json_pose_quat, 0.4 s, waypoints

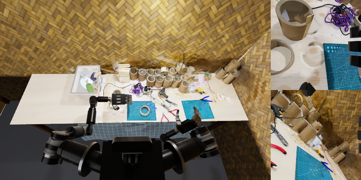R 342 -475 209, 93 -1 -38, 0 100 -2, 114, tips -112 -40 144, -162 -174 130, -136 -195 131, -109 -214 123. L 461 94 116, 22 16 -96, 65 -76 3, 96, tips -109 49 141, -145 156 136, -119 176 136, -94 196 128. Camera -106 -2 1378, 51 -3 -86, -3 -100 2
{"right": {"position": [0.342, -0.475, 0.209], "rotation": [0.559, -0.006, 0.829, -0.008], "gripper": 0.114, "thumb": [-0.112, -0.040, 0.144], "index": [-0.162, -0.174, 0.130], "middle": [-0.136, -0.195, 0.131], "ring": [-0.109, -0.214, 0.123]}, "left": {"position": [0.461, 0.094, 0.116], "rotation": [0.036, -0.929, -0.343, -0.133], "gripper": 0.096, "thumb": [-0.109, 0.049, 0.141], "index": [-0.145, 0.156, 0.136], "middle": [-0.119, 0.176, 0.136], "ring": [-0.094, 0.196, 0.128]}}

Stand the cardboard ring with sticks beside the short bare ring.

{"right": {"position": [0.341, -0.472, 0.207], "rotation": [0.558, -0.007, 0.830, -0.008], "index": [-0.161, -0.173, 0.131]}, "left": {"position": [0.432, -0.073, 0.101], "rotation": [0.010, -0.843, -0.536, -0.037], "gripper": 0.101, "index": [-0.150, 0.162, 0.134], "middle": [-0.124, 0.182, 0.134], "ring": [-0.098, 0.201, 0.126]}}
